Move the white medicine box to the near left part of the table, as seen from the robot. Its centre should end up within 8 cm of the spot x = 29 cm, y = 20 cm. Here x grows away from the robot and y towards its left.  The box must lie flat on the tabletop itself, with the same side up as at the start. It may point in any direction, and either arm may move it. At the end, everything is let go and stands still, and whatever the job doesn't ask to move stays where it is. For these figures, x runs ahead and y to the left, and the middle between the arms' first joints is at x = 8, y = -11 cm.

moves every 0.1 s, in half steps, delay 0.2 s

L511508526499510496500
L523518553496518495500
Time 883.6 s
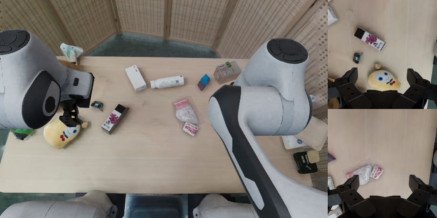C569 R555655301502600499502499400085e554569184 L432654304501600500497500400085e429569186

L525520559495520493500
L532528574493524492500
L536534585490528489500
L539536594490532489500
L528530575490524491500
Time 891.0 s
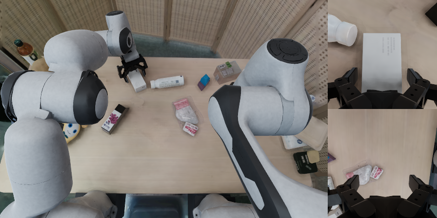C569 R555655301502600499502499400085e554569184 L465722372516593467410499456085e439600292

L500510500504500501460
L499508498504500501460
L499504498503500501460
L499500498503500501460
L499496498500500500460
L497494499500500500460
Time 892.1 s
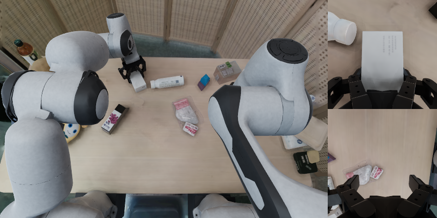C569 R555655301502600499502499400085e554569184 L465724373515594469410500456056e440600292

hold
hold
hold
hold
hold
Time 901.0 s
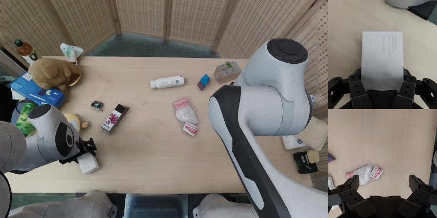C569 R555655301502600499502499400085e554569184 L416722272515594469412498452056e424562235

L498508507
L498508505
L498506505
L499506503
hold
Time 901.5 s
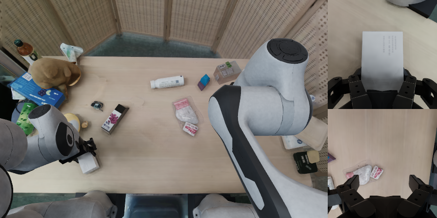C569 R555655301502600499502499400085e554569184 L416722273515594470412499453056e424562237

hold
hold
hold
hold
hold
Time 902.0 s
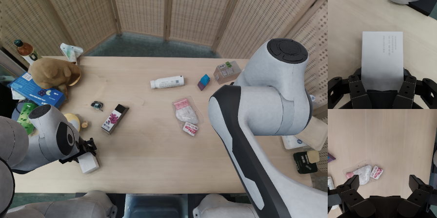C569 R555655301502600499502499400085e554569184 L416723273515594470411500454056e424562239

L500498500500500500529
L500498500500500500529
L500498500500500500529
L499498498500500500522
L499498498500500500514
L499498498500500500505
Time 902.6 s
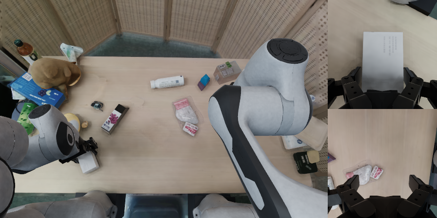C569 R555655301502600499502499400085e554569184 L416723273515594470411500454075e424562239

hold
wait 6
L496472508
L493446515
L485404529
L480372539
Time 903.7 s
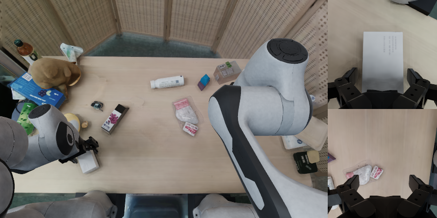C569 R555655301502600499502499400085e554569184 L416722274515594470411500454085e424562236

L477360542
L478360540503494501500
L484402522501494504500
L492444507499496504500
L496478495495496504500
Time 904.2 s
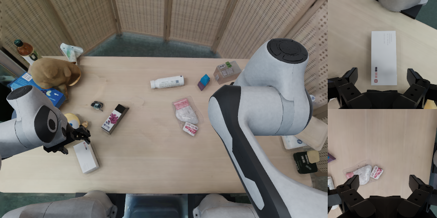C569 R555655301502600499502499400085e554569184 L412702281517594471411502455085e425561218

L499496490493496505500
L499502490493496505500
L497502492493496505500
L498502494495498504500
hold
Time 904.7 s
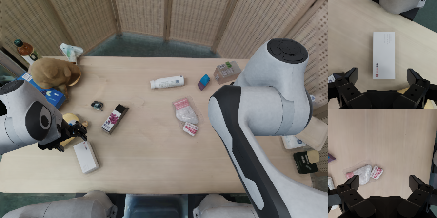C569 R555655301502600499502499400085e554569184 L412697282517594471411502454085e426561211

hold
hold
hold
hold
hold
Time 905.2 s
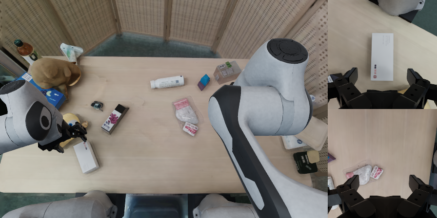C569 R555655301502600499502499400085e554569184 L411697281516594470412500453085e426561211

L499498504
L499498504
L499498504
hold
hold
hold
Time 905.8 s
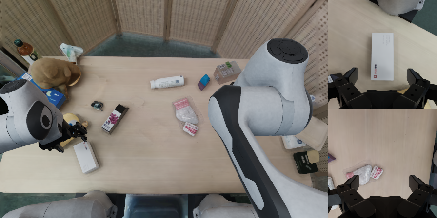C569 R555655301502600499502499400085e554569184 L411697281515594470412500453085e426561212

hold
hold
hold
hold
hold
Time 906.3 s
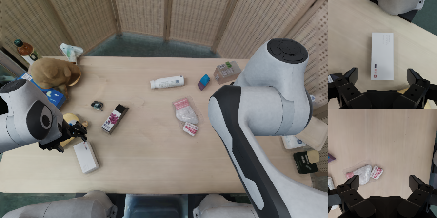C569 R555655301502600499502499400085e554569184 L411697282515594470412499453085e426561212

hold
hold
hold
hold
hold
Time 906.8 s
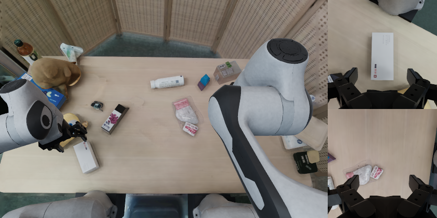C569 R555655301502600499502499400085e554569184 L411697282515594470412499453085e426561212

hold
hold
hold
hold
hold
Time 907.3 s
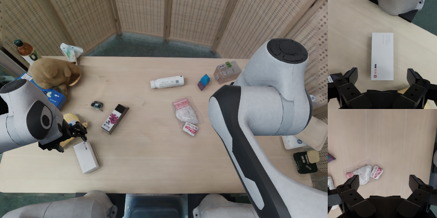C569 R555655301502600499502499400085e554569184 L411697281515594470412499453085e426561212

done
